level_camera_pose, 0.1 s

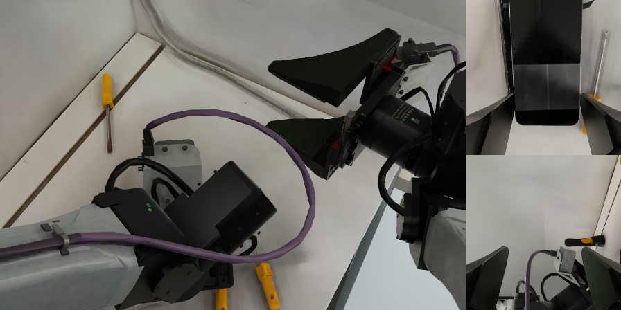R 51 494 404, -78 1 63, 0 100 -3, 86. L -73 665 296, -13 81 58, 99 7 13, 74. Camera 710, 0 83 56, 100 0 0
R513624351422501563500600497086 L482666324487581558599507513074

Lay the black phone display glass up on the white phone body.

R513624351422501563500600497087 L479667325491578561599501512064
